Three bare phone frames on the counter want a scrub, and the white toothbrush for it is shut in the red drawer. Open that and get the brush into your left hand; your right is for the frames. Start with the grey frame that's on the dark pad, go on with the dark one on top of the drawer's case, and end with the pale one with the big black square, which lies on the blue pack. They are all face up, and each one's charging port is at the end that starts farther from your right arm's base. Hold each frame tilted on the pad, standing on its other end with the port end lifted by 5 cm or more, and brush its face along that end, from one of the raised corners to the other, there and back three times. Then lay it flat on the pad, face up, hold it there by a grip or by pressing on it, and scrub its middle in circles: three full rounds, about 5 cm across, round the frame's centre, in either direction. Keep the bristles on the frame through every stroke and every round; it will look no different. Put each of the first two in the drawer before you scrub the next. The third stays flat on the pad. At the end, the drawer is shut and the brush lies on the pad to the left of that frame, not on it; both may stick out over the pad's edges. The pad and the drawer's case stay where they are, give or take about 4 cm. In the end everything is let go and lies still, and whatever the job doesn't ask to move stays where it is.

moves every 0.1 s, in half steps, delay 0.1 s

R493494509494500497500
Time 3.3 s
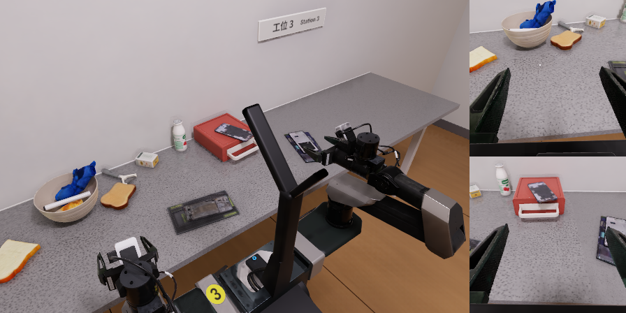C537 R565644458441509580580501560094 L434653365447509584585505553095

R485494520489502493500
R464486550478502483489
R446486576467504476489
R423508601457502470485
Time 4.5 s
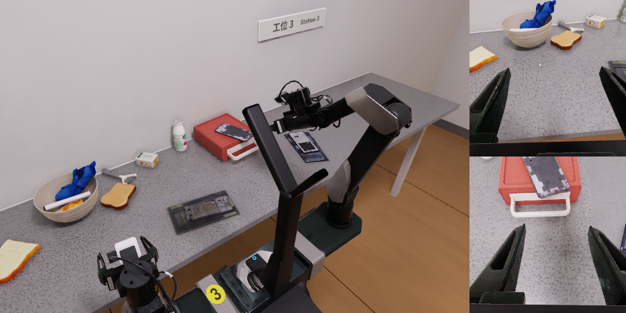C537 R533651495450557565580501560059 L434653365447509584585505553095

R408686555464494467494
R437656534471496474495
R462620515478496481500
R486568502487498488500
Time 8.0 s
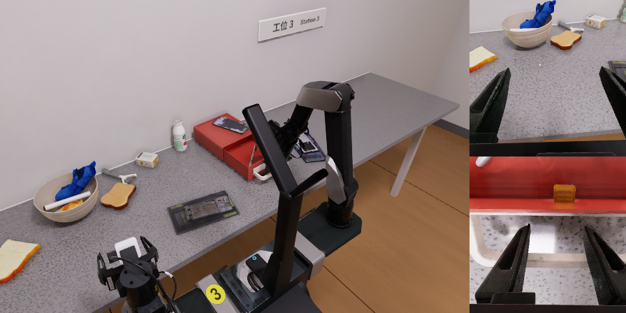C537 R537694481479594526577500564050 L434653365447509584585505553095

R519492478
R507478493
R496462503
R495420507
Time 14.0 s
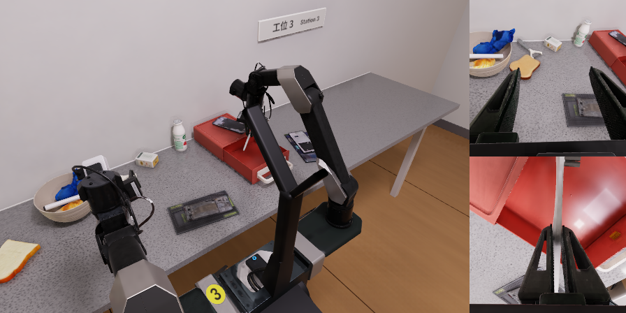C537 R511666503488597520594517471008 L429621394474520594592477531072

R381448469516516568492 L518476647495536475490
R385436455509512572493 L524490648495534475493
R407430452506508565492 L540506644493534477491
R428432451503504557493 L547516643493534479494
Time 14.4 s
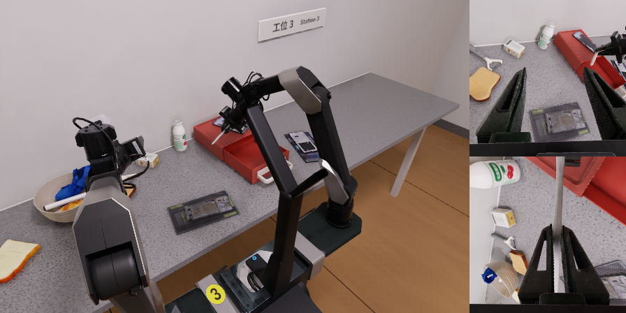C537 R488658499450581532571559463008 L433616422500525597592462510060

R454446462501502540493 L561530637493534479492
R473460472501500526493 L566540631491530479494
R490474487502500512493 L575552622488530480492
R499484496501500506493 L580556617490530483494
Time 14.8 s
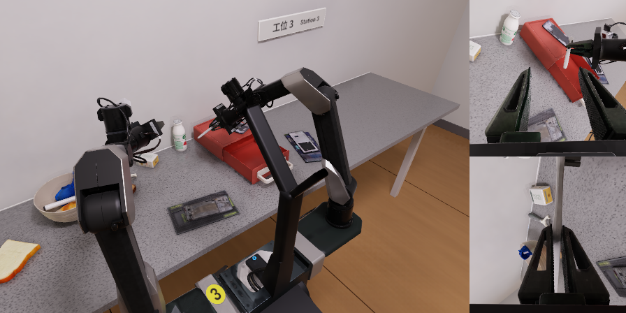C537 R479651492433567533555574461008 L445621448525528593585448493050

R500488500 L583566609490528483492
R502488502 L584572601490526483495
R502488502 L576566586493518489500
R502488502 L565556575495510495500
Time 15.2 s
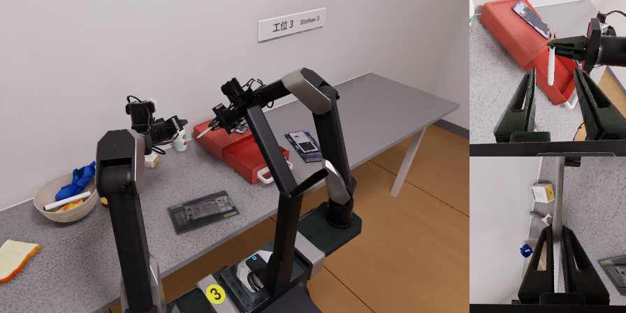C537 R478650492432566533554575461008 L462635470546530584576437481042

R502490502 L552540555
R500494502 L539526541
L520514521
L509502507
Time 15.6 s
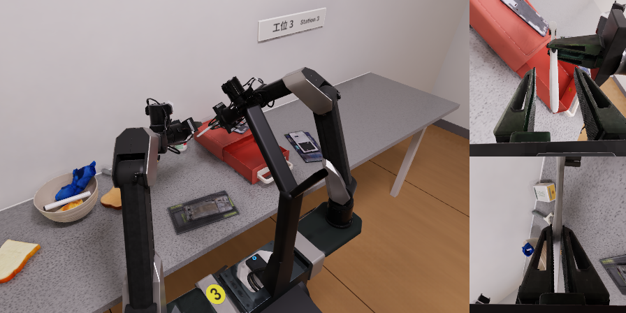C537 R478649492432565533553575462008 L469641478548530583575437480042

hold
hold
L509510505502500498500
L519522510
L529540512500502498500
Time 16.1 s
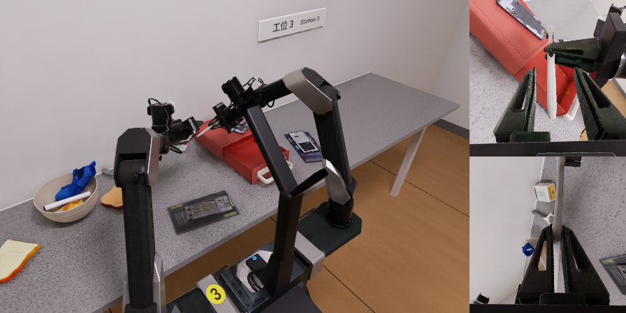C537 R478649492432565533553575462008 L470641480548528583574437479042

L535548512
L529536512
L521520511
L509508507502500500460
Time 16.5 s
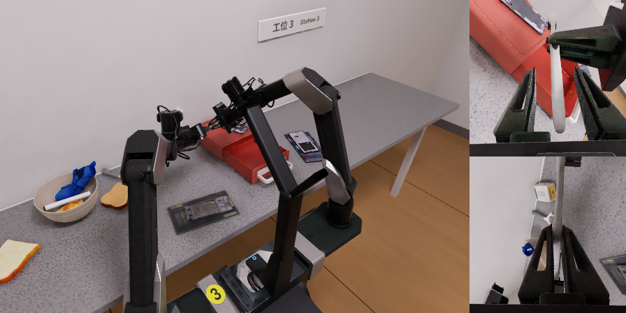C537 R478649492432565533553575462008 L475647482549528583574436479042

L504500502502500500460
L502502500500500500473
L502502500500500500491
L502502498500500500491
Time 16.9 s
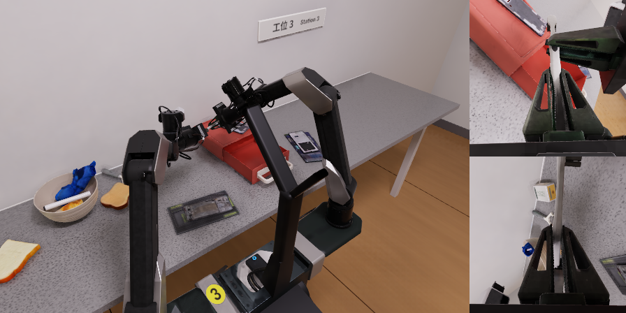C537 R478649492432565533553575462008 L476647482548527583574436478010

L502502498500500500491
hold
hold
hold
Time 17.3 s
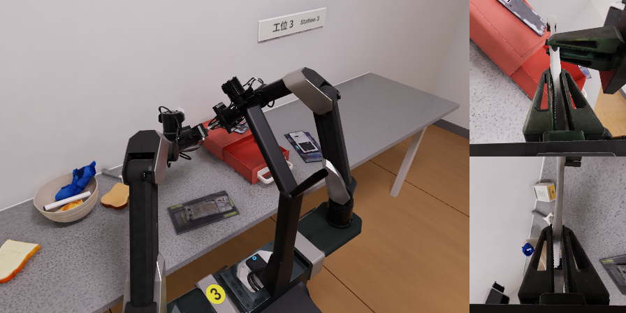C537 R478649492432565533553575462008 L476648482548527583574436478010

hold
R500500500500500500533
R500500500500500500533
R500500500500500500524
R500500500502498500505
hold
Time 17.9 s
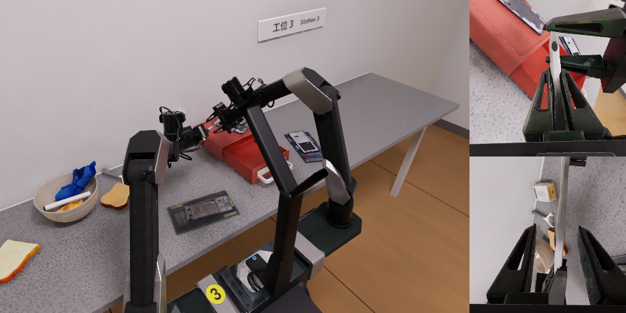C537 R478649492431565533553576462039 L476648482548527583574436478010

hold
hold
R515488492
R528474485
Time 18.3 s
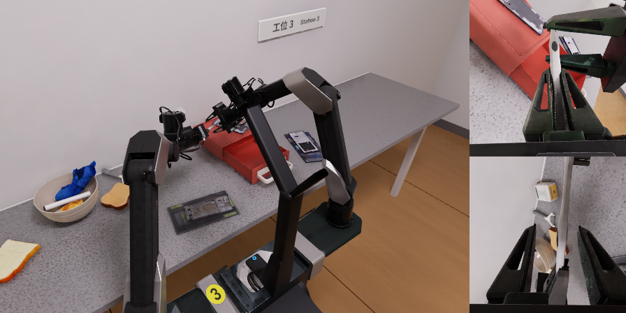C537 R478649492431565533553576462039 L476648482548527583574436478010

R543458477502496498510
R550448470506492499510
R539468465515476492513 L487502492500502504491
R525488461524462485509 L474504485499502510491
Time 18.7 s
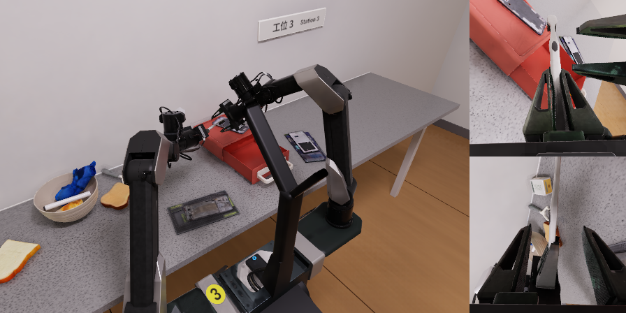C537 R485644487432566531558575468050 L476648482549528583574437478010

R513512459525458481511 L438508464501504524491
R507524459525456479507 L412508447502506534491
R505530458525454479509 L388510426501506538491
R503530458523452481506 L386510411501510540491
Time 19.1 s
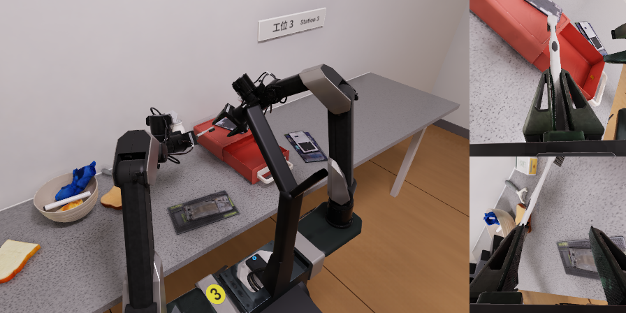C537 R488647479433571523574567507065 L462651472546538580585456472010

R503532456523452481507 L392512396499510540491
R502536456523454481505 L401512387501512538491
R502540454522452483506 L419510377502514534491
R502542454522450483500 L427512372502514532491
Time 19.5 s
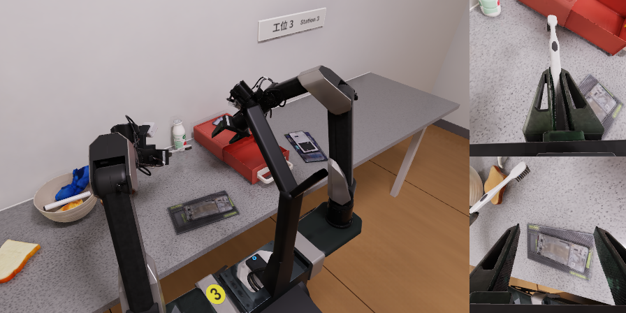C537 R489651472436575515574555540072 L445654453543548577590480462010

R502546452522450485505 L445510364502516531491
R500546452520450484500 L455508359504516529491
R498548449520450484505 L476506356509516527491
R498550451520448486500 L488506353511516526491
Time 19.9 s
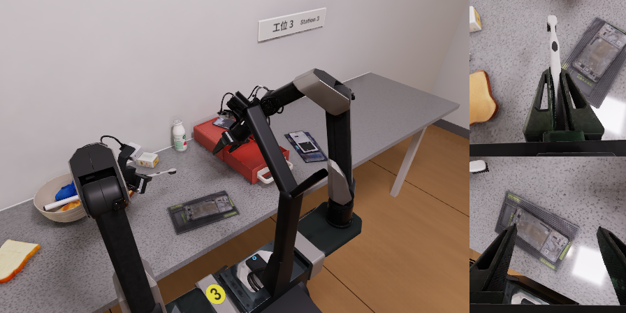C537 R489659464440580506558537572078 L435657427541555572586503448010

R498554449520448486505 L512506354515516524491
R498554449520448488500 L526506358517514522491
R497556447518448488505 L544506374521510523491
R499556447518448488500 L550504393524504521491
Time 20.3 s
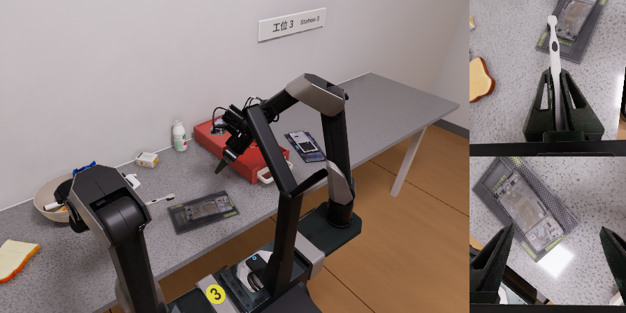C537 R489668455446584498529520594084 L439658399542554573574527438010

R499558447517446490505 L541502427520504517491
R499560447517446490500 L526502457511498507491
R498560449515448490505 L510502483
R498558449515448492500 L505500493
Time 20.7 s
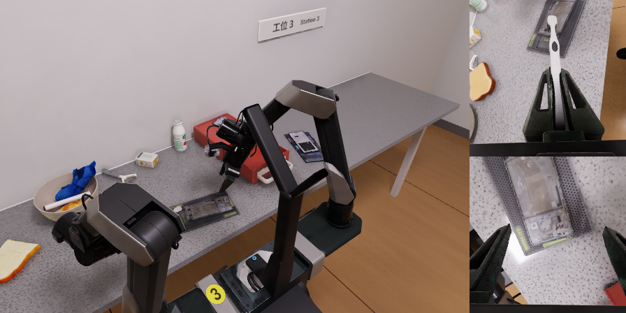C537 R488677445453588491492506599090 L446658386539549578569541440010

R501546462511462493500
R502534472507476493500
R500520486502488496500
R499510494
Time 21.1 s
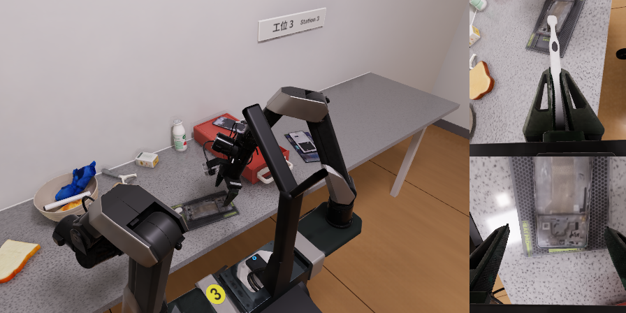C537 R488685439459590487468500595092 L446659385538549578569541441010

R500506500
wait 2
R503518508
R508534519
R515550524
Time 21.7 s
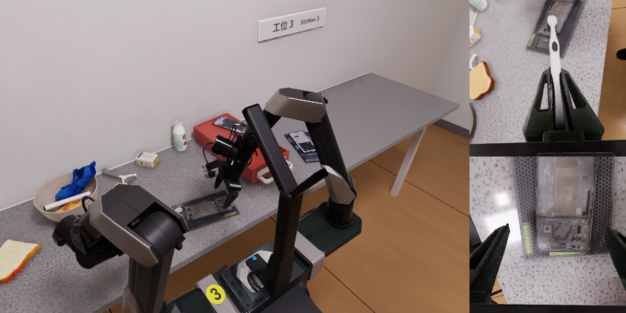C537 R488687439458590486466499594092 L446658385538548579569541441010

R517556526
R512548518
R509538509
R504528502
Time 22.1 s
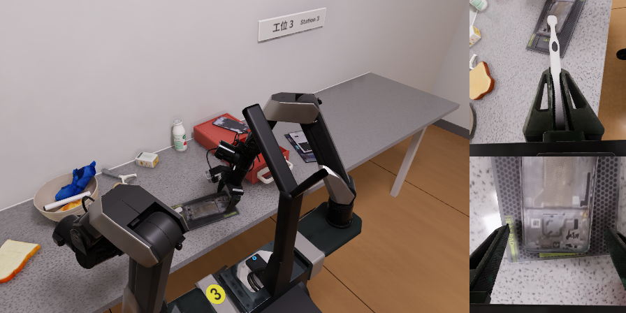C537 R490695443459590487467499594092 L446658385538548579569541441010

R504524500
R502514500500498498460
R504508500500500498460
R502504502500500500460
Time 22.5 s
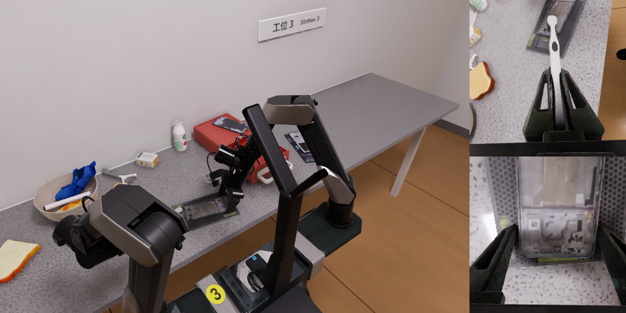C537 R490698443459590486467499594076 L446658385538548579569541441010

R502502502500500500460
R502502500500500498460
R502502500500500498460
hold
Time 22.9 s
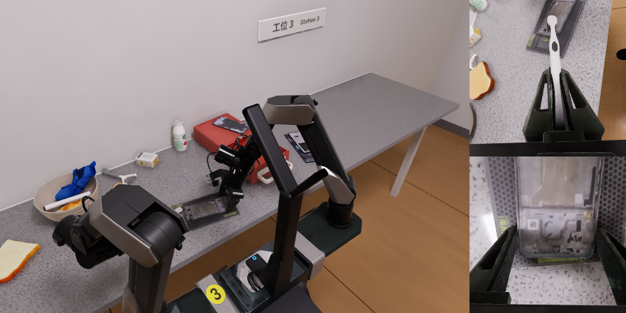C537 R490698443459590486466499594073 L446658385538548579569541441010

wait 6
R500488500
R498474500500502502490
R484466498498508518490 L498500516
R466462496496514532490 L498500532498502498491
R454462494495518542490 L499500556500506498491
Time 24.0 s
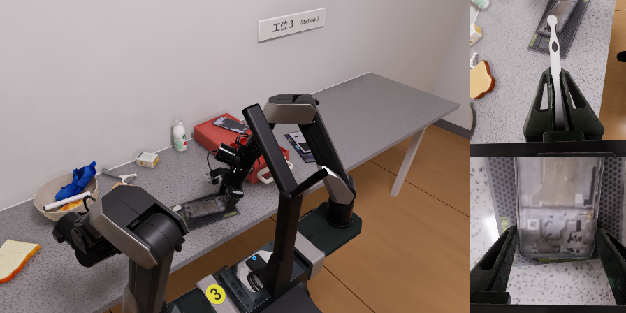C537 R489696443455589487471499596073 L445658387538548579571540442010

R453466492495518544490 L499502572499506494491
R457472491495516544490 L500502581501508494491
R459478491495516544490 L500504583499508494491
R473494493495516542490 L497504584497506494491
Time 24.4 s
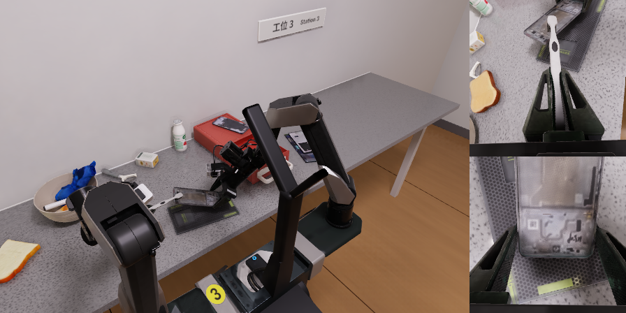C537 R480690442430571491485497599073 L444658401541547578571537440010

R487510494495516538490 L497502586499504494491
R499520494495512526490 L497502568499504496491
R503522494496508518490 L500504550
R502512496499504510490 L500502528
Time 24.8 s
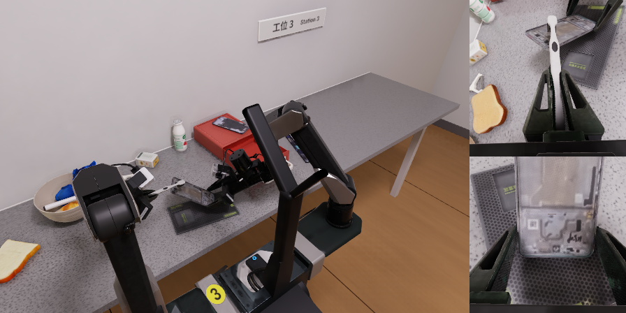C537 R477691442415552497496498600073 L443658415545546577571534438010

R500506496 L500502512
R498496498
R494488499
R494486499
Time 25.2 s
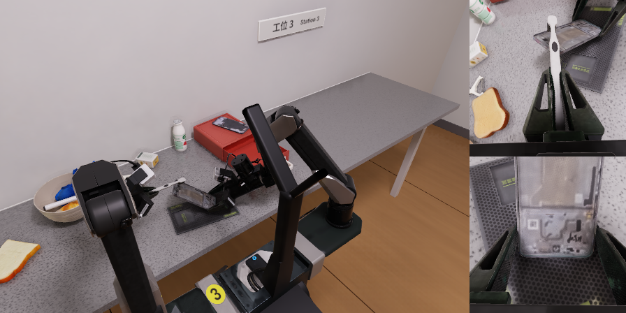C537 R478694441415552498497499600073 L443658417545546576571533438010

R494484499
R496490500
R498492500
R498492500
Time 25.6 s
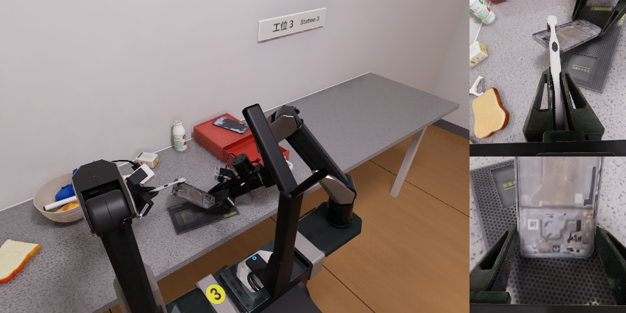C537 R477693441414551498497499600073 L443658417545546576571533438010

R498494500
hold
hold
hold
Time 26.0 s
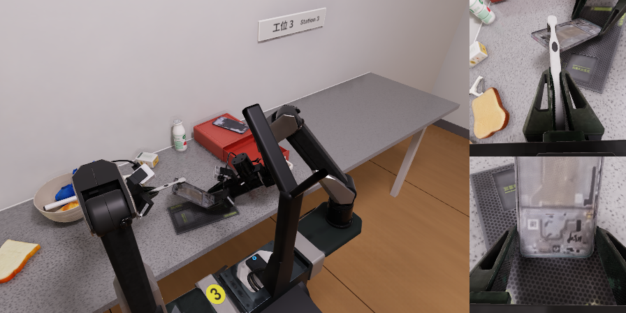C537 R477692441413550498497499600073 L443658418545546576571533438010

R500508500 L485516506500498498491
R500516500 L470532514
R500518500 L465544526497498494491
R504524500 L469542536497498492491
R504516500 L478526544499500494491
